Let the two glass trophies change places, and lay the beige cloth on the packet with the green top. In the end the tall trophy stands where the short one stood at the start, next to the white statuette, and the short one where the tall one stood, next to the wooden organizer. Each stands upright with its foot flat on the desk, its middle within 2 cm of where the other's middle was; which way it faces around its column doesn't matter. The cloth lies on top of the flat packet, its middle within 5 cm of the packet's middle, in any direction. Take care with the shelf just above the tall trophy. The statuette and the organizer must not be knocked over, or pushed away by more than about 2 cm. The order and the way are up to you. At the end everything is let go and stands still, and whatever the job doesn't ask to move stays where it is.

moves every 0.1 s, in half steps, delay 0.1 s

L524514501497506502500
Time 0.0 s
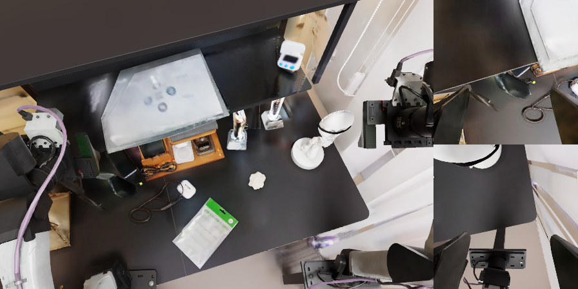C564 R593652328500589546600500499087 L418657318495555583600503504087

L549526502493512504500
L585548502489520505500
L604556502487522506500
L615560502488522508500
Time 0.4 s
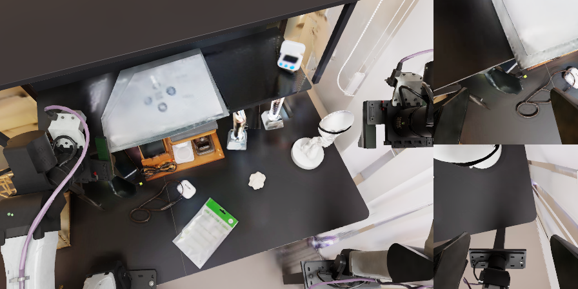C564 R593652328500589546600500499087 L428664318503561580600505492087

L617558508491520508500
L616560513492518510500
L616564520489516509500
L620566523489516509500
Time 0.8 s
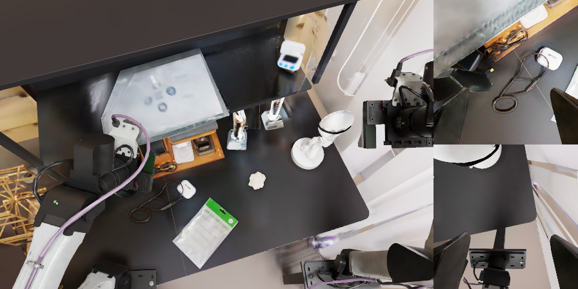C564 R593652328500589546600500499087 L450675315516569571595509470087

L621564524491518508500
L626566521492520505500
L630566521491522504500
L635564520491522504500
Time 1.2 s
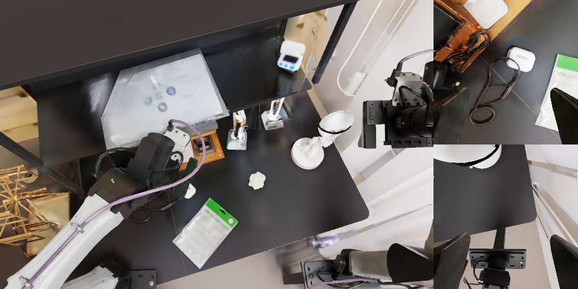C564 R593652328500589546600500499087 L470688315521578559588511454087

L639558524492524503500
L646546527493526500500
L650542529493526497500
L653546523491528497500
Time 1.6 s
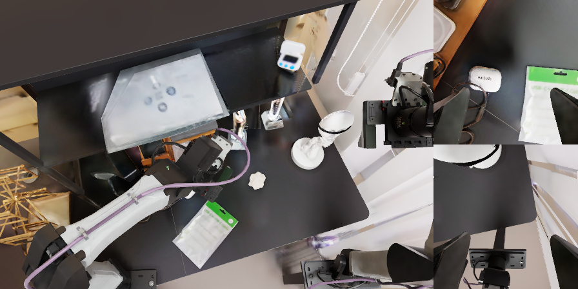C564 R593652328500589546600500499087 L493703317524585547578512438087

L653554515487532499500
L649556509486532500500
L641556504484534501500
L610546498485530503500
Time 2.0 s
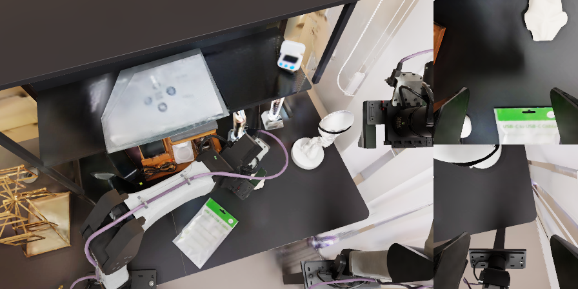C564 R593652328500589546600500499087 L513712320528588539570509429087

L581538493486526504500
L539524487487518506500
L516514485490514507500
L501508483492510505500
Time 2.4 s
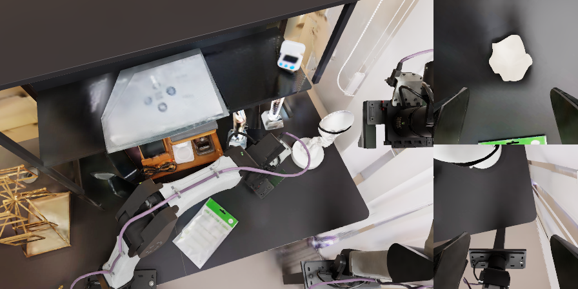C564 R593652328500589546600500499087 L526717321532589533563506422087

L500508486493508504500
L501508487493508504500
L501508487493508504500
L502508489495506503500
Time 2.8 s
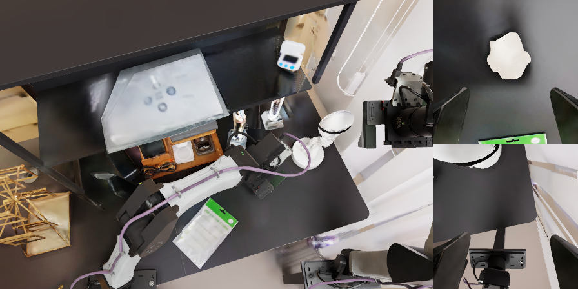C564 R593652328500589546600500499087 L526717320532590531561505421087

L502506492497504502500
L500504493
hold
hold
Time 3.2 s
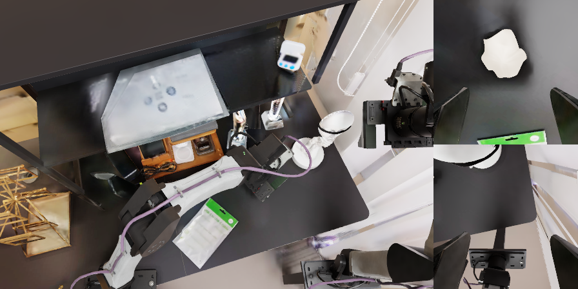C564 R593652328500589546600500499087 L526718319531591528559504420087

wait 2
L502504506
L503510508
L502512511
L504514514
L505512518
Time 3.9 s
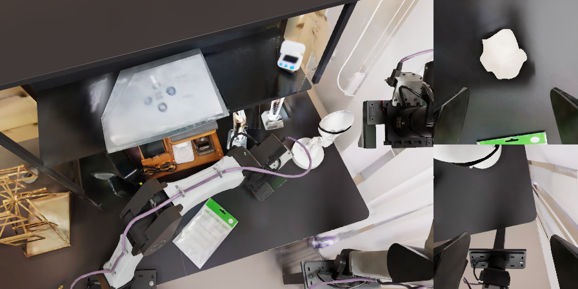C564 R593652328500589546600500499087 L525720319530591527559504419087

L508510519
L508508519
L510508522504500495500
L511508524504500495500
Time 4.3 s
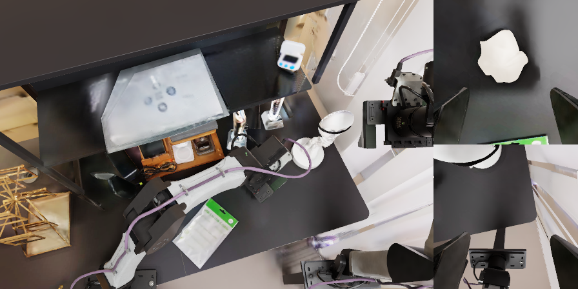C564 R593652328500589546600500499087 L525722319529592526558504419087

L511510524506498494500
L509510525505498492500
L508510523505498492500
L505514523504498495500
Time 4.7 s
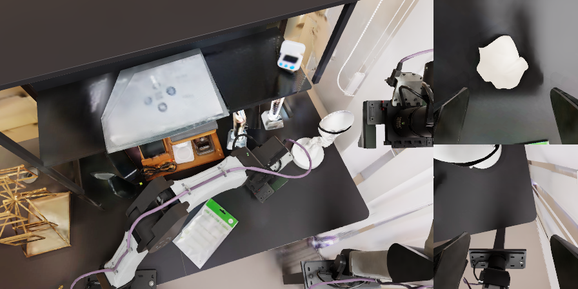C564 R593652328500589546600500499087 L526724319530592526558504418087

L501520521504496495500
L500520519504496495500
L500520519504496495500
L495526515
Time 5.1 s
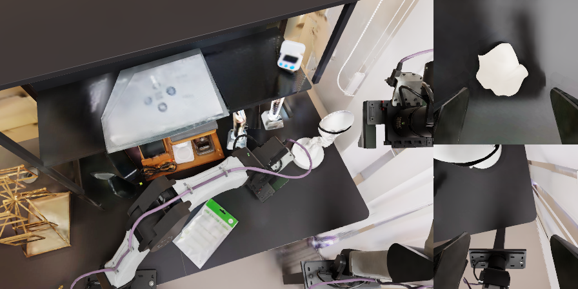C564 R593652328500589546600500499087 L528725320531591527557504418087

L492530513
L490534511
L492534513
L492532513
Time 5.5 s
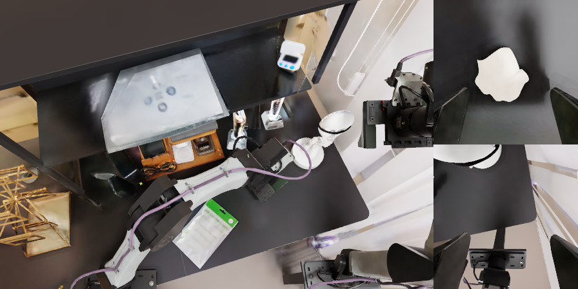C564 R593652328500589546600500499087 L528727320531591527557504418087

L492532513
L492532513
L490536511
L500500500500500500500
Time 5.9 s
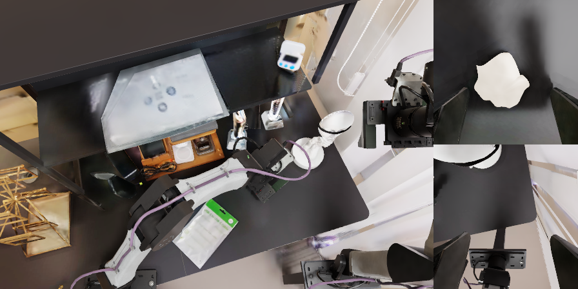C564 R593652328500589546600500499087 L529728321533590528557504418087

L500500500
hold
L496502505
L496502505
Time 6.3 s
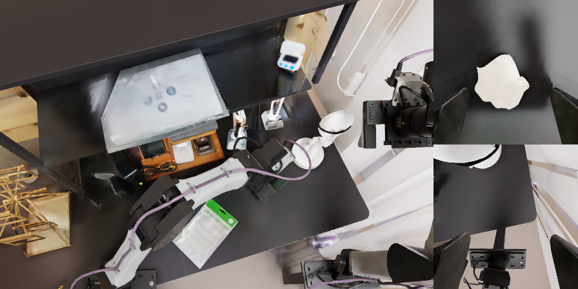C564 R593652328500589546600500499087 L529728321533590528557504418087

L496502505
R500500500500500500478 L497500502500500500460
R500500500500500500478 L498498501500500500460
R500500500500500500486 L498498501500500500460
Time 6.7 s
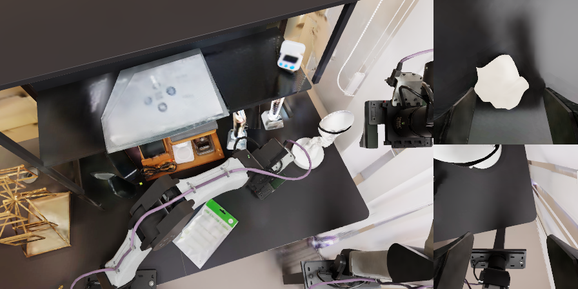C564 R593652328500589546600500499073 L529728321533590527557504418061

L498498501500500500460
L498498501502500499460
L497500499500500500460
R478514502507500500500 L492476495500500500460
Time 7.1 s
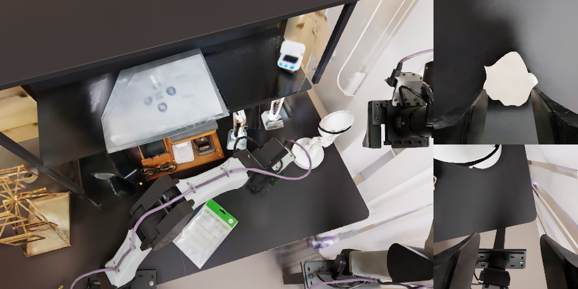C564 R593652328500589546600500499065 L529728321533590527557504418046

R455528508514500500500 L485454491500498500460
R418548513529502500500 L454432466501498502461
R395548522547504498500 L428410444501498502472
R384548534559510500500 L403410420
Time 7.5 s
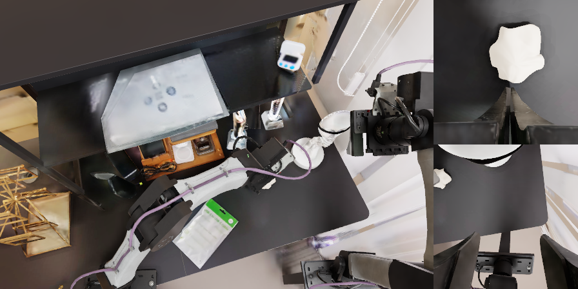C564 R580664325497587548600501505065 L524725317531592524557503418000

R385544551566516503500 L393422412507496496500
R385542565570520505500 L386452405507494496500
R383542573574522507500 L394472406508494495500
R396536593580524510500 L404478414509492492500
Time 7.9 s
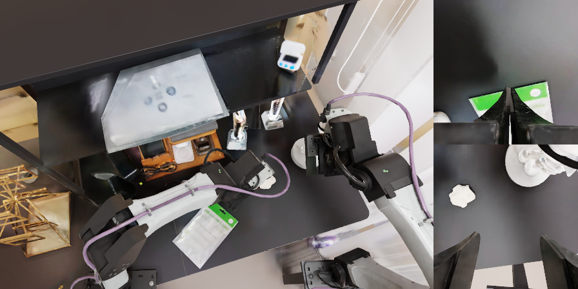C564 R562677326496577564600497509065 L507717302529593523556503417000

R408526612585524514500 L412476423511490491500
R439510649585524517500 L431488442511490488500
R458502675583520518500 L445504455511488491500
R482486683577514517500 L460528471511490491500
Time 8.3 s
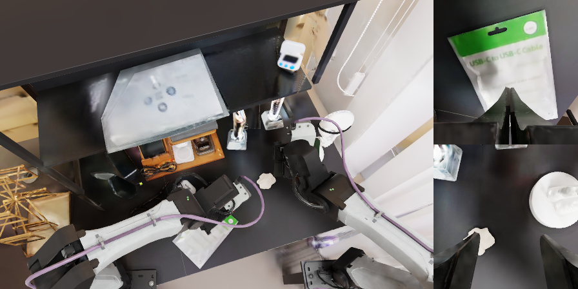C564 R547692340499553584600496504065 L490716287529593523556503417000

R500470681576510515500 L471540481509490492500
R508452652570506512500 L486544493511490491500
R502448620560500511500 L498540501511490488500
R493444574546496508500 L508520509513492487500
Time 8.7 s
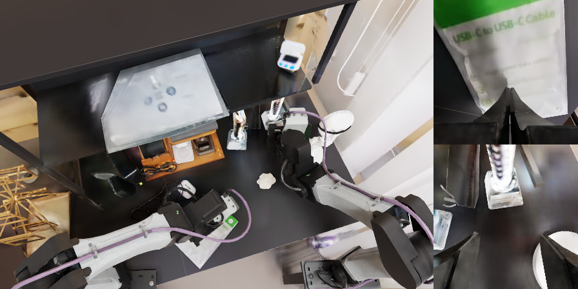C564 R549696361503534594600498497065 L484724282527594522556503417000

R492448543532496505500 L511504514513492487500
R494454523522496505500 L514496515511492488500
R496466517516498502500 L509496511511492491500
R499476513511498502500 L503496508507492493500
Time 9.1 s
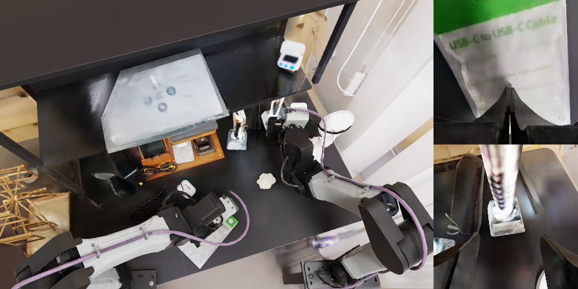C564 R548692366501522597600501498065 L485726283530592524557503418000

R500480512510500501500 L499498506508492495500
R501484509508500502500 L502494506507494496500
R502490506 L500496504505494497500
R500498504 L500496504
